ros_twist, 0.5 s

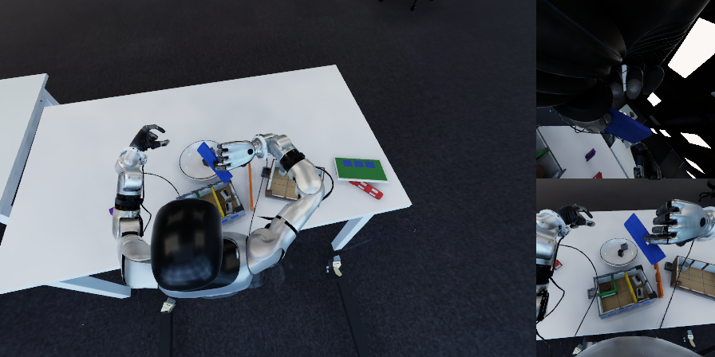R 276 -30 231, 31 82 -48, 64 -55 -53, 7, tips -9 -87 129, -10 -106 128, 0 -81 80, 14 -82 76, 29 -85 72. L 428 140 187, 36 -79 -50, 93 36 9, 34, tips -8 69 135, -11 116 133, 0 80 80, 14 84 74, 31 84 74. Camera -142 -125 831, 50 -6 -87, -14 -99 0

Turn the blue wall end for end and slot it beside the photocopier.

right_twist: {linear: {x: 0.000, y: 0.000, z: 0.000}, angular: {x: 0.00, y: 0.00, z: 0.00}}
right_gripper: {position: 0.000}
right_thumb: {thumb_x: 0.000, thumb_y: 0.000, thumb_z: 0.000}
right_index: {index_x: 0.000, index_y: 0.000, index_z: 0.000}
right_middle: {middle_x: 0.000, middle_y: 0.000, middle_z: 0.000}
right_ring: {ring_x: 0.000, ring_y: 0.000, ring_z: 0.000}
right_little: {little_x: 0.000, little_y: 0.000, little_z: 0.000}
left_twist: {linear: {x: -0.056, y: -0.049, z: 0.014}, angular: {x: -0.52, y: 0.38, z: -0.28}}
left_gripper: {position: 0.037}
left_thumb: {thumb_x: 0.000, thumb_y: 0.000, thumb_z: 0.000}
left_index: {index_x: 0.000, index_y: 0.000, index_z: 0.000}
left_middle: {middle_x: 0.000, middle_y: 0.000, middle_z: 0.000}
left_ring: {ring_x: 0.000, ring_y: 0.000, ring_z: 0.000}
left_little: {little_x: 0.000, little_y: 0.000, little_z: 0.000}
